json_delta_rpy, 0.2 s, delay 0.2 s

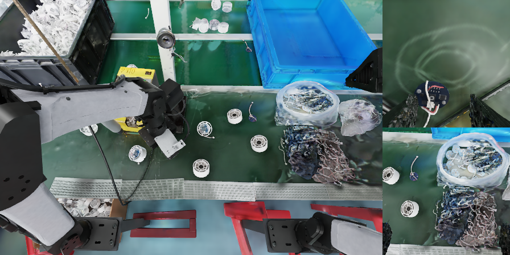R 277 -348 319, 48 2 -88, 2 -100 -1, 94. L 278 110 19, -3 3 -100, -66 75 4, 47. Camera 52 -2 565, 45 1 -89, 1 -100 -1

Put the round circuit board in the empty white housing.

{"left": {"position": {"x": -1.7, "y": 0.8, "z": 0.4}, "rotation": {"roll": 0.1, "pitch": 0.1, "yaw": 0.2}, "grip": 0.48}}
